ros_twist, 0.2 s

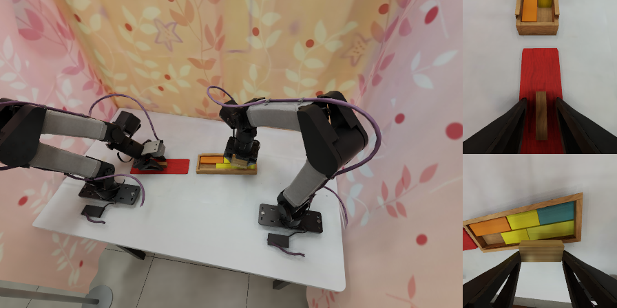R 166 -123 74, 2 9 -100, -7 -99 -9, 58. L 146 179 22, 9 -64 -77, -99 -15 1, 42. Camera -277 -162 707, 60 9 -80, 15 -99 0

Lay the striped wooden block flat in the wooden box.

right_twist: {linear: {x: -0.004, y: 0.135, z: 0.002}, angular: {x: 0.03, y: -0.03, z: 0.25}}
right_gripper: {position: 0.048}
left_twist: {linear: {x: 0.000, y: 0.000, z: 0.000}, angular: {x: 0.00, y: 0.00, z: 0.00}}
left_gripper: {position: 0.043}
